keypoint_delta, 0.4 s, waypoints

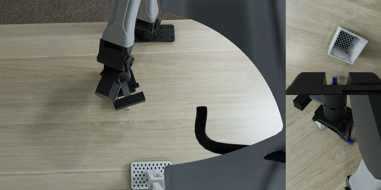R -82 745 298, 1 100 2, -95 2 -32, 7. Camera 769, -1 96 29, 100 1 0

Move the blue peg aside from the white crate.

R498508499490501493504500498
